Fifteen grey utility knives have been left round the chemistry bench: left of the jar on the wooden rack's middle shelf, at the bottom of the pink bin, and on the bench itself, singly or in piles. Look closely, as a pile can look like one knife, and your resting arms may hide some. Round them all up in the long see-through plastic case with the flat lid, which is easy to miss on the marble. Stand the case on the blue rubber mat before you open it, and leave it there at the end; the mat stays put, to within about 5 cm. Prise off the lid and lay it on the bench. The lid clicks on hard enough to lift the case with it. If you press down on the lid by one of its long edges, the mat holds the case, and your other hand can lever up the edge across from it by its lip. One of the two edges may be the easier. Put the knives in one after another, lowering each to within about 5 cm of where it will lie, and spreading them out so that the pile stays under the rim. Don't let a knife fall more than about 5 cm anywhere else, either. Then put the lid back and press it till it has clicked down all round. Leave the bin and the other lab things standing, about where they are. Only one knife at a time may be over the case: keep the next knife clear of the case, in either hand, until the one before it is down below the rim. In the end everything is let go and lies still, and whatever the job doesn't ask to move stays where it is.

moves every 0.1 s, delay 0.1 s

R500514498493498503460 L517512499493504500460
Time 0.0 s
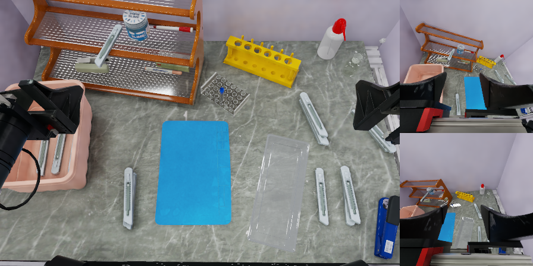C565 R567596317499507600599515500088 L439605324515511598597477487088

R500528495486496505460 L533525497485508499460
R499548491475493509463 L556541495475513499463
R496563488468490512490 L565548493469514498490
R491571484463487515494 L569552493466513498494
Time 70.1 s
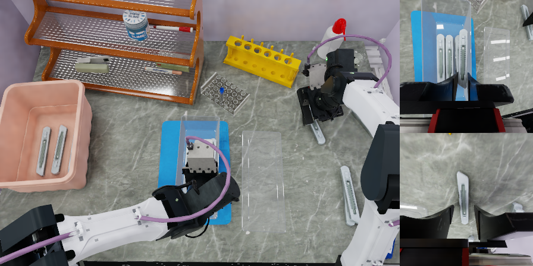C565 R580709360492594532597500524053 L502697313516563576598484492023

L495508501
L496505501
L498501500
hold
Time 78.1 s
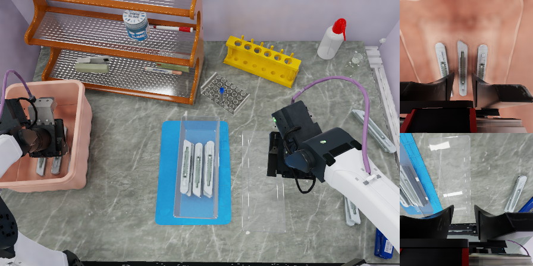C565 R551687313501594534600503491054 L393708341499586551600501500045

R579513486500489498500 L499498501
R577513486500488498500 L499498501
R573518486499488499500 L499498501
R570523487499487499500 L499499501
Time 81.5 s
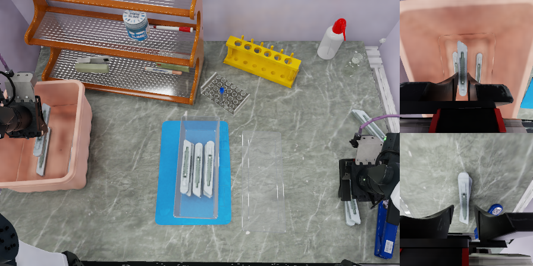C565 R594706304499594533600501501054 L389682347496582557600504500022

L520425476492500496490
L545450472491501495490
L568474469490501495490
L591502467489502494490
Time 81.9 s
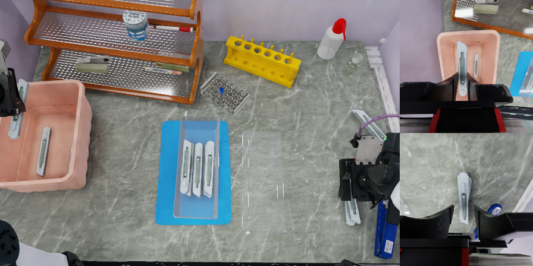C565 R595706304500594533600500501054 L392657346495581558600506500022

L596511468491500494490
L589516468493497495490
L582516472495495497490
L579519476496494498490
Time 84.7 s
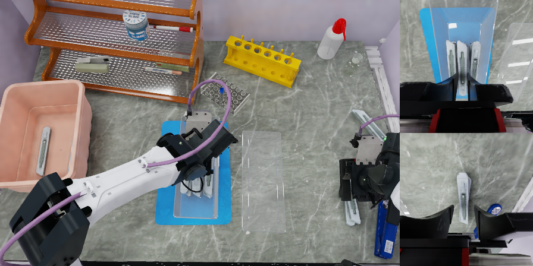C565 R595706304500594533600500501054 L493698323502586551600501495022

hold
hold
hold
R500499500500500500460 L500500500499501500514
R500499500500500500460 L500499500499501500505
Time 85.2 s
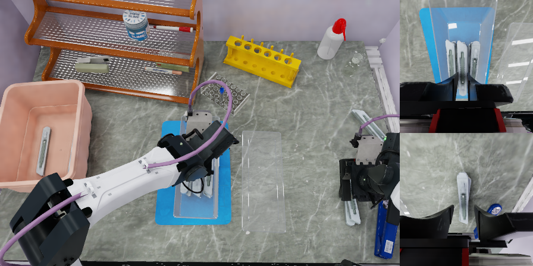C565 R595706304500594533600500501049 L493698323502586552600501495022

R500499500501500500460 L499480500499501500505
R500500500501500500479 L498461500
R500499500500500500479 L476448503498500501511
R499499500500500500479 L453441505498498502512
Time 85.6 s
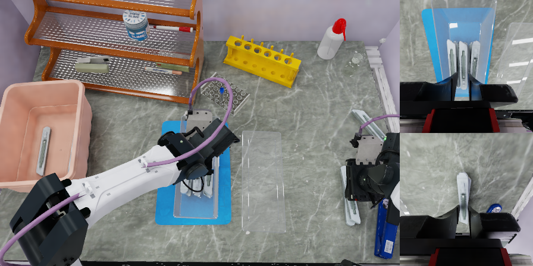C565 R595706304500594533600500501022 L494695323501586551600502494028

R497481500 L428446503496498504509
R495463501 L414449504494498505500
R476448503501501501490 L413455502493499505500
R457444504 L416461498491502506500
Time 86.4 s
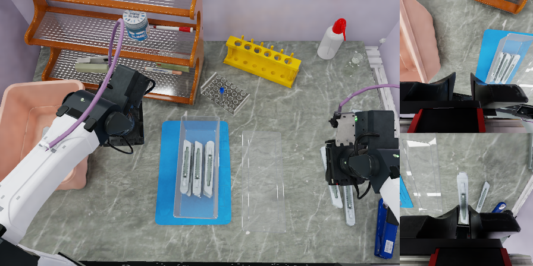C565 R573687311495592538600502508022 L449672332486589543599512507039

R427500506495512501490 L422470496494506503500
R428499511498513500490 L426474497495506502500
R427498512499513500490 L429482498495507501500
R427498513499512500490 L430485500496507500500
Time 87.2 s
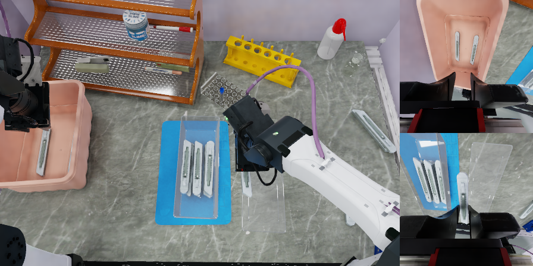C565 R521685318491594534600508503022 L399662335477591534597520512039

R430503511500508498490 L461534506499508498500
R432506511499508497490 L475547508502508498500
R448523507499507496490 L487559508502508497500
R466539504499506495490 L491563509504507497500
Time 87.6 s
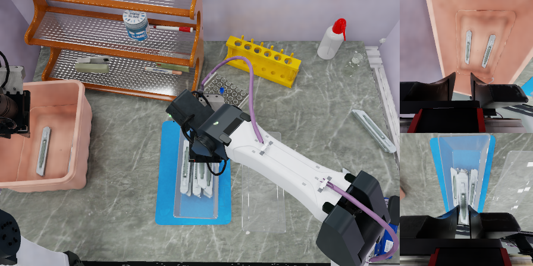C565 R495684323489593535599512500022 L386673334477593529597521508039

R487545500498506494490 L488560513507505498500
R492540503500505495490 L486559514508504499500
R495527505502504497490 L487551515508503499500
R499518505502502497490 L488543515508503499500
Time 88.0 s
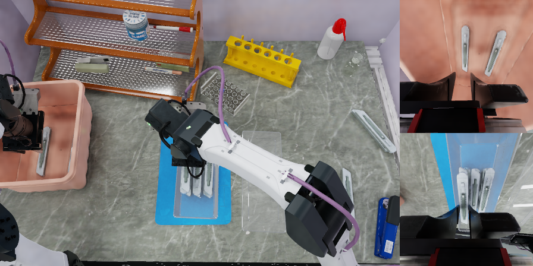C565 R488693323492594532599510496022 L383693333479594528598520506039

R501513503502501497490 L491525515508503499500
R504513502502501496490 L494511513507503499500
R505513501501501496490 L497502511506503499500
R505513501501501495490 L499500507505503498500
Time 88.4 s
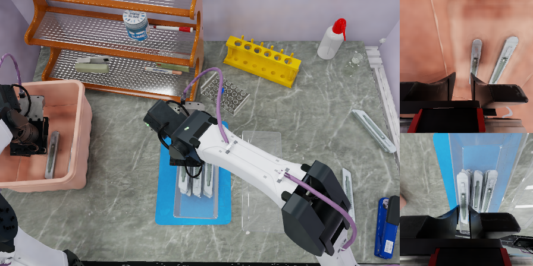C565 R486694324491594534599511496022 L381702335478593531598521506039

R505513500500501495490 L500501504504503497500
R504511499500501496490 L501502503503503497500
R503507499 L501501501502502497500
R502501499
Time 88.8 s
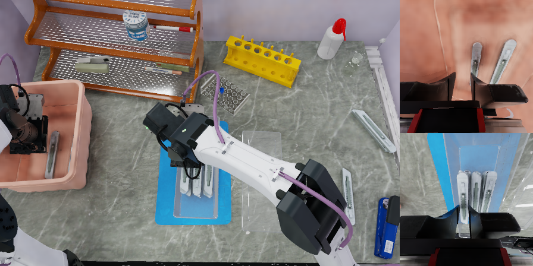C565 R487697324494594534600508495022 L381702336479592533598520505039

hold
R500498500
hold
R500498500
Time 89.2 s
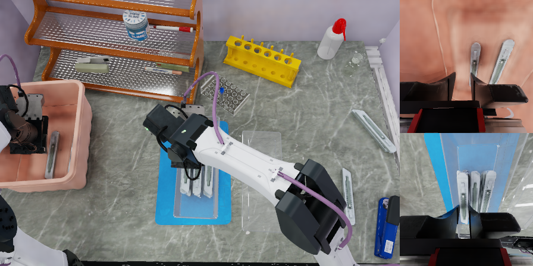C565 R488698324496594534600506495022 L381702337481592535598518504039

hold
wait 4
R500498500500500501514 L509500500500500497515
R500498500500500501506 L519501501501501493515
R509483499500500500505 L522507501501501492511
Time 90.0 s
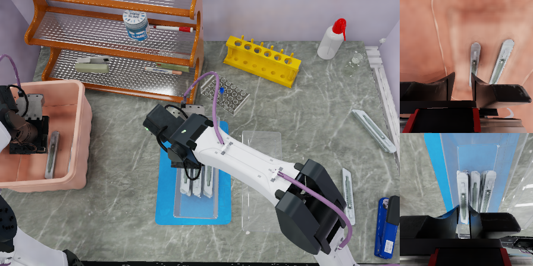C565 R488698324496594534600506495027 L381702337482592535598518504047

R518467498 L524512501500501492500
R543465494500500500526 L518516501500500494500
R565465490500500500526 L513517504501500496500
R584477489500501499519 L510514506502500497500
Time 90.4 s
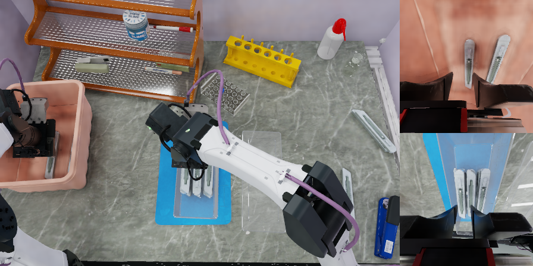C565 R493694322497594534600505494043 L385705335487593534599513504053

R583487492 L508510507
R577498492 L507507507
R574504491500497501500 L507506506
R573504491501496501500 L507506505
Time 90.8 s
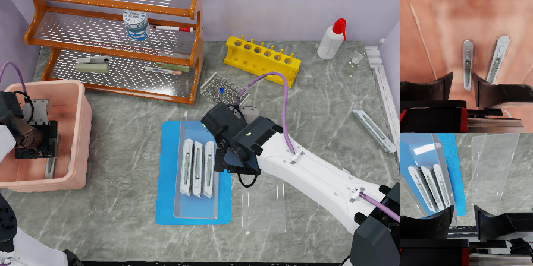C565 R522690317502594533599502489053 L385707336487593535599512504053

R572502493502496502500 L508506504
R572502492502495501500 L507506503
R573503492501495501500 L505503503
R573504492501494501500 L502501502
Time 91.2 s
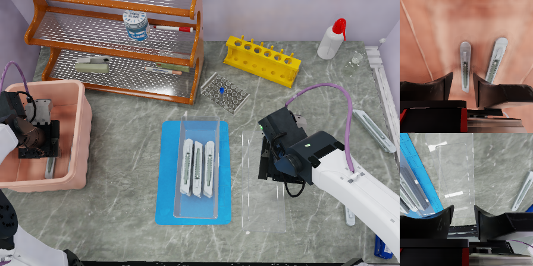C565 R547692312504594533599501485053 L387708336489593535599510504053

R573506491500493500500
R573506490501492500500
R572506490501491500500
R569512490501491500500
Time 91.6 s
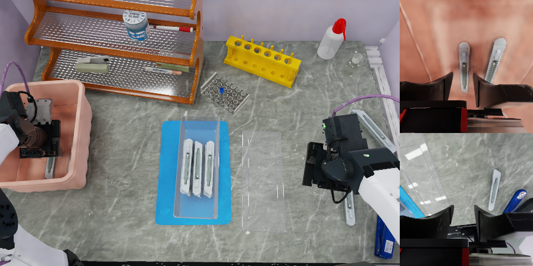C565 R573693307507594532598500481053 L387708336489593535599510504053

R566518492501490500500
R543526496501488501500
R524530501502488501500
R505523506502488502500
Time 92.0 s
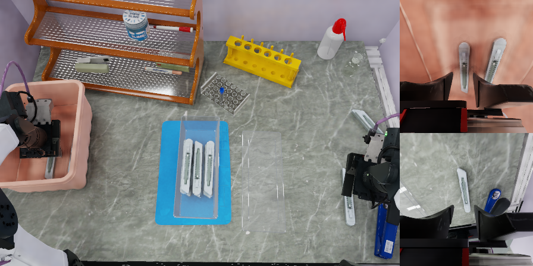C565 R594699302509595530598498478053 L387708336489593535599510504053

R498513509503490502500
R497503511504493502500
R497501509504495502500
R496502506502496503500
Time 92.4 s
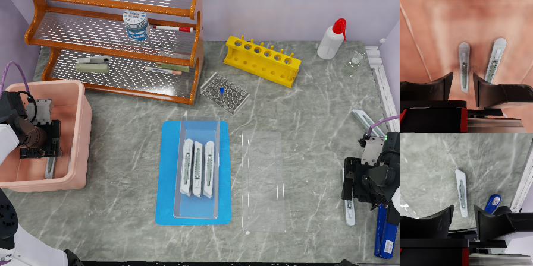C565 R595703302507595531599497485053 L387708336489593535599510504053

R496502504502497503500
R496502503501497503500
R497502501
R499502500
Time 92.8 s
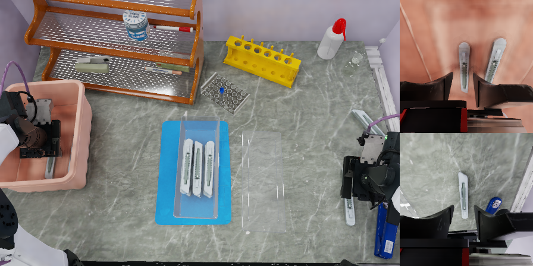C565 R595703304505594534599499488053 L387708336489593535599510504053

hold
hold
hold
hold
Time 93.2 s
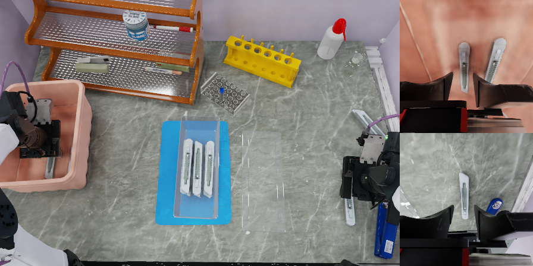C565 R594703304503594534599500489053 L387708336489593535599510504053

hold
R500507499 L500499500500500500460
R500513498 L500499500500500500460
R500518498 L500499500500500501460
R500518500 L499498500500500501478
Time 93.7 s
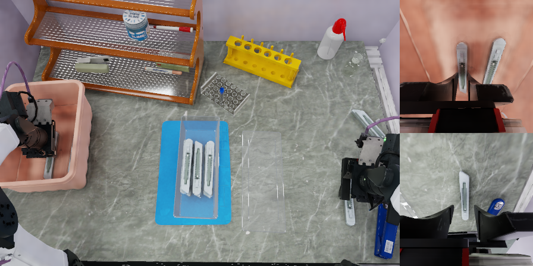C565 R594706303503595533599501489053 L387709337490593535599509504023

R502511504 L499498500500500501478
R502504506 L499498500500500501478
R502499506 L500479500
R502499506 L501459500
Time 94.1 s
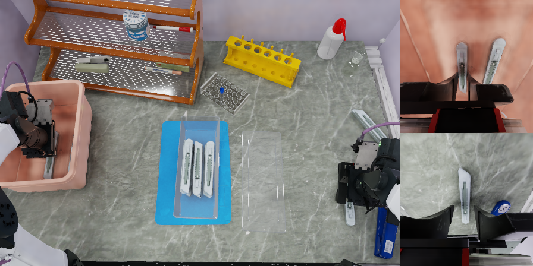C565 R594710302502595531599501489053 L387709337490593535599509504023

R502499506 L502433500
R502499506 L503412499
R502499506 L505400494
R502499505 L508400487
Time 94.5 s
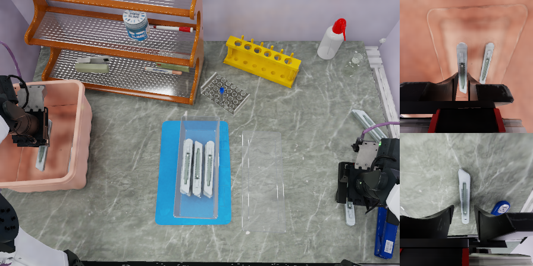C565 R594709303503595533599501489053 L387692341490592537599510502023

L516408480496498498490
R500500498 L523415475493498497490
R499500497 L547444470492499495490
R500500497 L568471469491500493490
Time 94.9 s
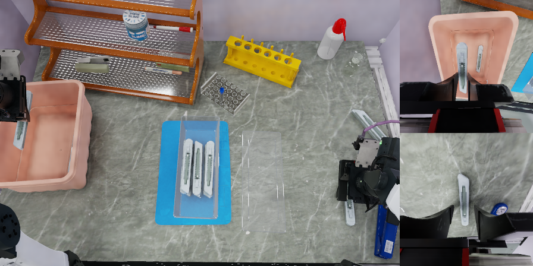C565 R594709304503594534599500489053 L390662344489589543599512502023

R500500497 L585502466489500491490
R500500497 L589509467491499492490
R500500497 L585508469495497493490
R500500497 L580505474498495494490
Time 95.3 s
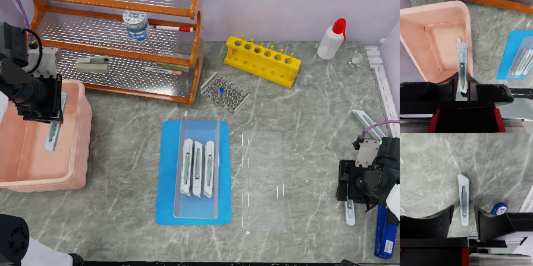C565 R594709304503594534599500489053 L416660338498593536600504493023

R500500497 L577508478500494495490
R500500498 L575512482500493496490
L574519486501493496490
L572521489502492496490
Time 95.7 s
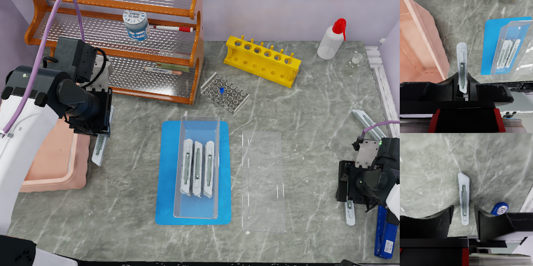C565 R594709303503594534599501489053 L444664330504594533599499489023

L571527492503492497490
L570532495502491498490
L571538497502491498490
L570540499501491499490
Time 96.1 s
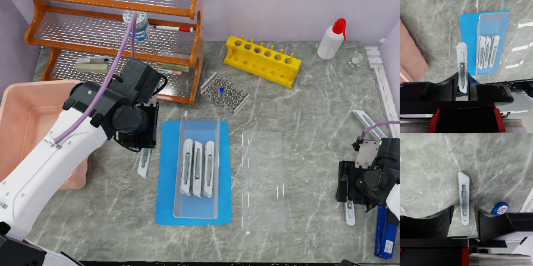C565 R594709303503594533599501489053 L468671325508594533599496487023

L569540499502492498490
L568539500503492498490
L555540504505492498490
L543540509506492497490
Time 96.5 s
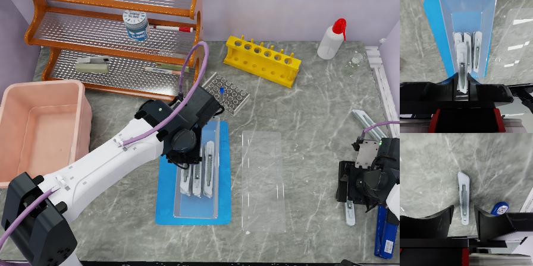C565 R594709303503594533599501489053 L491686320507595529599496488023

L527533513506493497490
L516529513506493498490
L504520509504494500490
L498513506503495501490
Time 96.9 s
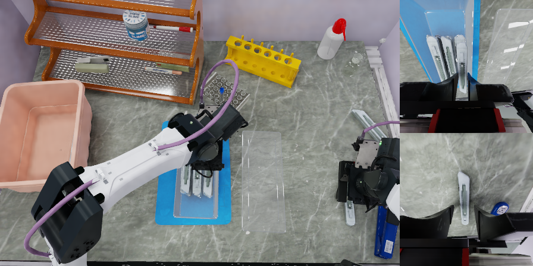C565 R594709303503594533599501489053 L502696321510594532599493490023

L496506504503496502490
L494504503502497502490
L493504501502497503490
L492504501501497503490
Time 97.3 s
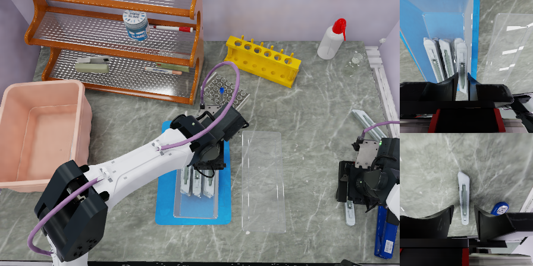C565 R594709303503594533599501489053 L503697322511594534599492492023

L493504501501498502490
L494503500
L496501500
L498498501
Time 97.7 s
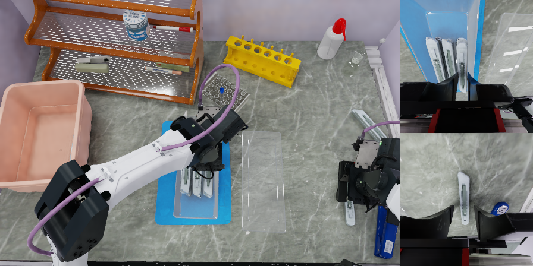C565 R594709303503594533599501489053 L501699322508594534600494493023

L500496502
L501496502
L501496501
L501496501
L501496501
L501496501
L502496500
L501496500
R500499501500500500460 L501496500501500500514
R500499501500500500460 L501497501501500500505
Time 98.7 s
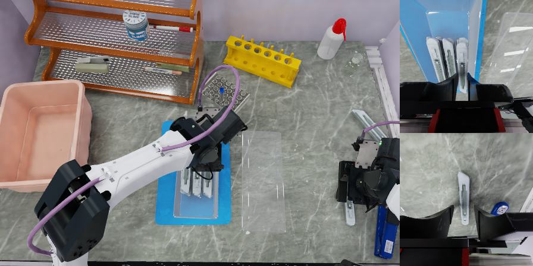C565 R594709303503594533599501489048 L501699322507594534600495493023

R500499500500500500460 L501497501
R500499500500500500478 L500496501501499500495
R500499500500500500479 L500497501
R500499501500500500479 L500497501
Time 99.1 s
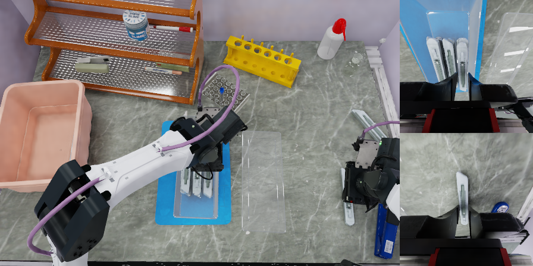C565 R594709303503594533599500489022 L501699322507594535600495493027

L501498501
R500500500 L496480500
L491462500
L468451503499500499512
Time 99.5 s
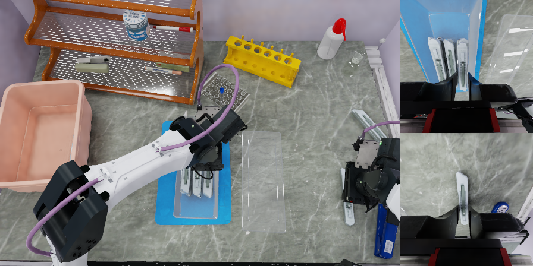C565 R594709303503594533599500489022 L501697322507593536600495494027

R500499501 L447449504499500499512
R499481501 L424460505497499500509
R498463501 L413473503495500501500
R483445504 L412488497492503503500
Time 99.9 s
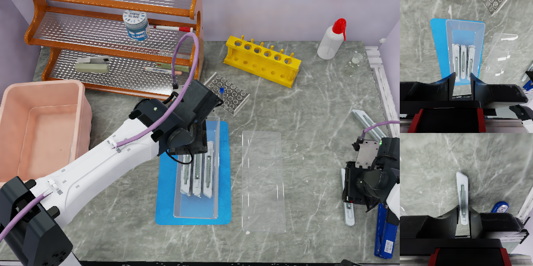C565 R594708303503595532599501489022 L488677328511590543599488499038

R468436505 L417494494491505503500
R443453502 L421493495491507501500
R428474498495500502490 L423491495491507500500
R423492497494503501490 L423490495491508499500
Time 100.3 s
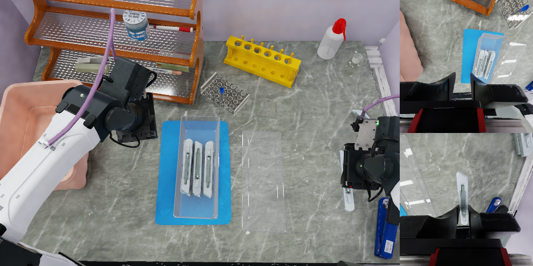C565 R584690309502592538600500494022 L460669332508590543599489505038

R424498500495505501490 L425489496492508498500
R426498508497508500490 L429487499494509497500
R427497512499509499490 L431486502496509496500
R426496515500509499490 L434491503496510496500
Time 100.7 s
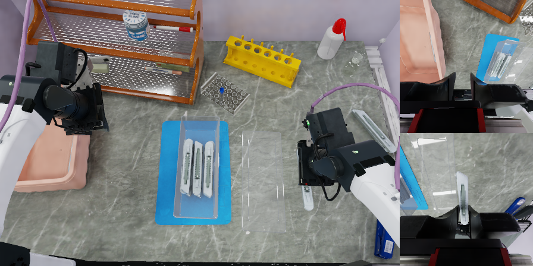C565 R558688310499594533600501499022 L434663335506591540599490509038

R426496515501508499490 L436498504495510495500
R426496514501508499490 L437507506493510495500
R426497514501507499490 L438512507493510494500
R426497513501506498490 L447525507494510493500
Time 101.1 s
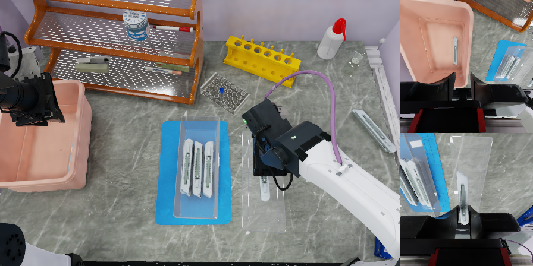C565 R533686315499594533600502498022 L410658338505591541599490510038

R427498512501505498490 L457537507496510493500
R429500511501505498490 L483555505496510493500
R431502510500504497490 L503567506498509493500
R449514507500504496490 L516577507499508493500
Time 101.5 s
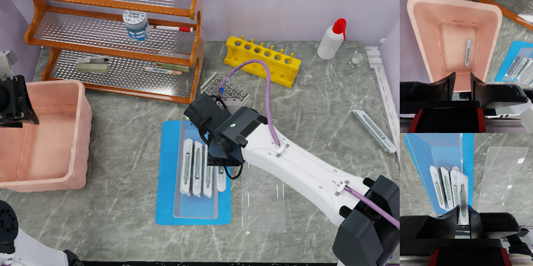C565 R510685321498594534600503498022 L395663339506592538599490509038

R466525503500503496490 L519574510502506495500
R490533498499503495490 L519565516506506496500
R498532500500503496490 L520561518507505497500
R500523502501502497490 L518553517507504497500
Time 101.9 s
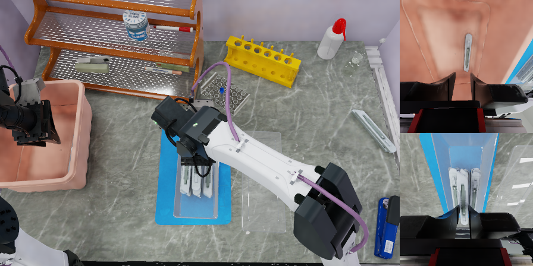C565 R495690323499594533600503497022 L399688337510595530599487506038

R501519502502501497490 L516548515506502497500
R501514502502501497490 L512534513505502496500
R502513501501501497490 L510525509503501496500
R503512500501501497490 L508519506501501496500
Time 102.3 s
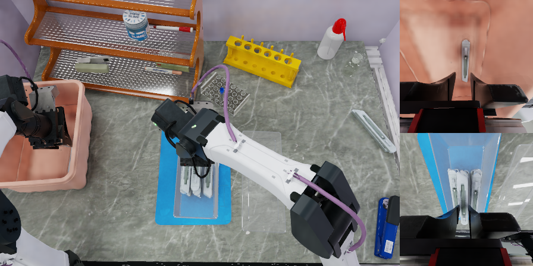C565 R494693323499594533600503496022 L401697340510593536599488504038

R503512500501501497490 L509519501499502495500
R503511500501501497490 L510519498497502494500
R502508500 L511520496497502494500
R500503500 L511518496497502494500
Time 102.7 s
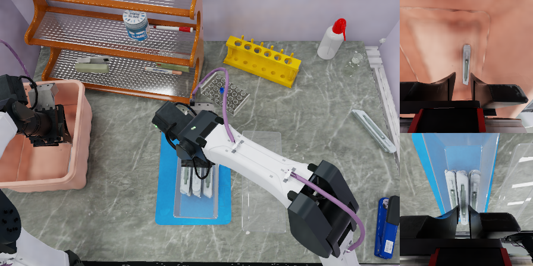C565 R495695323501594534600501494022 L401698341509592538599489504038

L509512497498502495500
R499499499 L506503500500501497500
L502498502
L501498501
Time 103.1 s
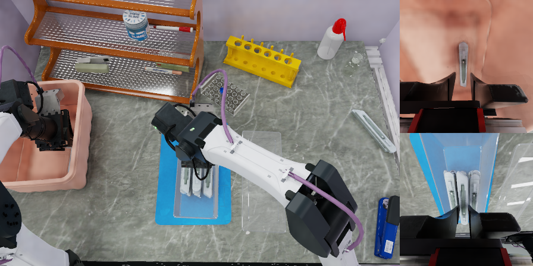C565 R495696323502594534600500494022 L403702340514592535599484503038

hold
hold
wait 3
R500499499499499500514 L500505499
R500499500499499500506 L500511498500501501500
